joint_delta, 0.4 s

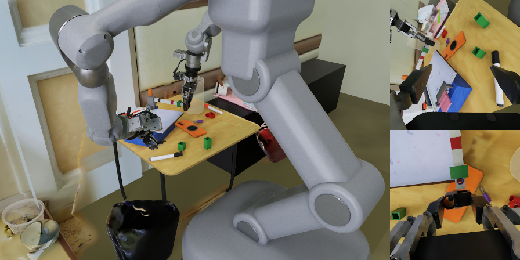R joints 19 61 -95 98 131 -19 43, 397 -74 122, 14 7 -99, 40 -92 -1, 42. L joints 38 -23 53 -85 45 -40 -27, 268 175 140, 21 -88 -43, -57 24 -78, 88. Camera -568 827 713, 62 -62 -48, -70 -71 0

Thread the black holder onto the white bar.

R500503502495498500496458 L500500500500500500500501
